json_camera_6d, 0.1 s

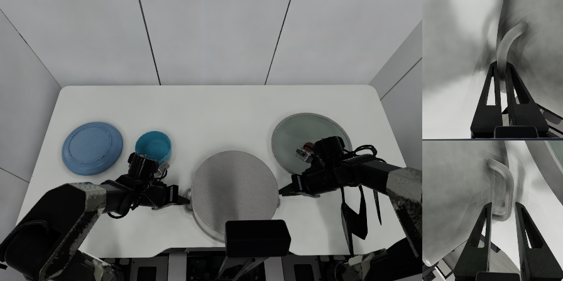R 210 152 740, -66 38 65, 75 27 60, 25. L -74 181 747, 75 30 60, 67 -35 -66, 9. Camera 764, 1 -47 -88
{"right": {"position": [0.210, 0.152, 0.740], "rotation": [-0.051, -0.886, 0.460, 0.752, 0.269, 0.601], "gripper": 0.025}, "left": {"position": [-0.074, 0.181, 0.747], "rotation": [-0.017, -0.887, 0.461, 0.666, -0.354, -0.657], "gripper": 0.009}}

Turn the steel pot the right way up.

{"right": {"position": [0.203, 0.158, 0.749], "rotation": [-0.055, -0.882, 0.469, 0.762, 0.266, 0.590], "gripper": 0.024}, "left": {"position": [-0.074, 0.181, 0.747], "rotation": [-0.017, -0.887, 0.461, 0.666, -0.354, -0.656], "gripper": 0.000}}
